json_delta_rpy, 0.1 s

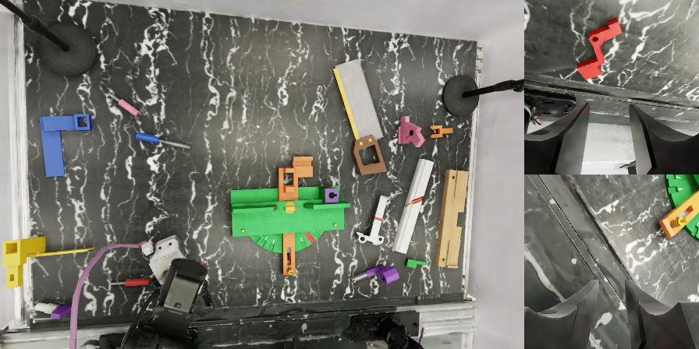R 15 -16 79, 68 50 -54, 73 -52 44, 27. L 164 201 98, -2 -13 -99, 39 -91 11, 38. Camera 458 179 723, -6 -18 -98, 2 -98 18

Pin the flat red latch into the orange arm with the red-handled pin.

{"left": {"position": {"x": -1.3, "y": 8.1, "z": 0.6}, "rotation": {"roll": 0.1, "pitch": -0.3, "yaw": 4.3}, "grip": 0.43}}
